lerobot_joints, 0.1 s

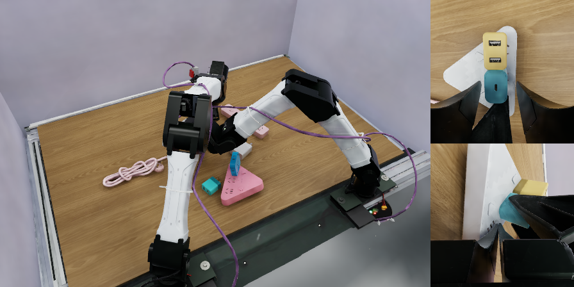R joints 52 129 82 8 42 -39, 422 32 44, 87 5 -49, 47 -35 81, 0. L joints -40 134 113 -41 -29 -22, 458 25 63, 61 11 -79, -10 -97 -21, 51. Camera -342 371 837, 62 -33 -71, -46 -89 1
{"right_j1.pos": 52.2, "right_j2.pos": 129.0, "right_j3.pos": 82.2, "right_j4.pos": 8.5, "right_j5.pos": 42.2, "right_j6.pos": -38.6, "right_grip.pos": 0, "left_j1.pos": -40.1, "left_j2.pos": 133.8, "left_j3.pos": 113.3, "left_j4.pos": -41.3, "left_j5.pos": -28.9, "left_j6.pos": -21.7, "left_grip.pos": 62}

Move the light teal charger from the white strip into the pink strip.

{"right_j1.pos": 52.5, "right_j2.pos": 129.9, "right_j3.pos": 82.6, "right_j4.pos": 7.8, "right_j5.pos": 41.8, "right_j6.pos": -37.2, "right_grip.pos": 0, "left_j1.pos": -39.9, "left_j2.pos": 133.7, "left_j3.pos": 114.0, "left_j4.pos": -40.9, "left_j5.pos": -29.2, "left_j6.pos": -21.8, "left_grip.pos": 62}
